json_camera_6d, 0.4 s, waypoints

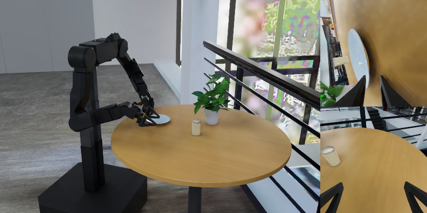R -22 72 1673, 93 37 -3, -17 34 -93, 99. L -59 45 2139, 31 76 -57, -22 64 74, 24. Camera 797, 0 -94 -34
{"right": {"position": [-0.022, 0.072, 1.673], "rotation": [0.329, -0.865, -0.378, -0.166, 0.341, -0.925], "gripper": 0.099}, "left": {"position": [-0.059, 0.045, 2.139], "rotation": [-0.923, 0.106, -0.370, -0.222, 0.639, 0.737], "gripper": 0.024}}

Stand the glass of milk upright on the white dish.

{"right": {"position": [-0.022, 0.072, 1.673], "rotation": [0.329, -0.866, -0.377, -0.166, 0.341, -0.925], "gripper": 0.100}, "left": {"position": [-0.033, -0.007, 2.112], "rotation": [-0.864, 0.016, -0.503, -0.367, 0.665, 0.651], "gripper": 0.024}}
